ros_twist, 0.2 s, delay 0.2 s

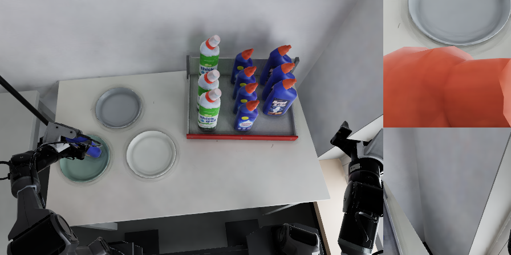R 229 -431 345, 76 -46 -46, -52 -86 0, 93. L 354 366 139, 62 -27 -74, -40 -92 0, 89. Camera 18 12 974, 39 -3 -92, -8 -100 0

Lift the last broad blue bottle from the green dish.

right_twist: {linear: {x: 0.000, y: 0.000, z: 0.000}, angular: {x: 0.00, y: 0.00, z: 0.00}}
right_gripper: {position: 0.094}
left_twist: {linear: {x: -0.005, y: 0.000, z: 0.092}, angular: {x: -0.02, y: 0.02, z: -0.01}}
left_gripper: {position: 0.065}
